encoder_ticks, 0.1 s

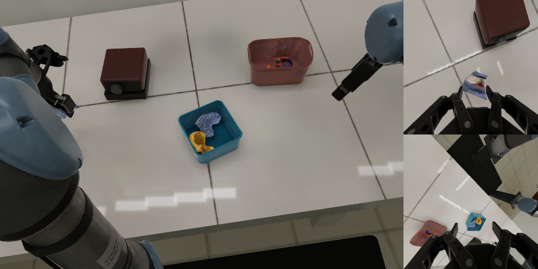R joints -81 -83 -105 -83 115 141, 430 -251 301, -9 42 -90, -72 60 35, 87. L joints -57 -102 -113 -51 85 49, 530 453 113, 11 -3 -99, -28 -96 0, 64. Camera -1 3 866, 51 6 -86, 1 -100 -6
1126,1098,858,1100,3357,3650,87,1397,891,764,1466,3015,2600,64

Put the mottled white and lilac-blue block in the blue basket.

1126,1098,858,1100,3357,3650,88,1327,888,773,1454,3011,2659,24
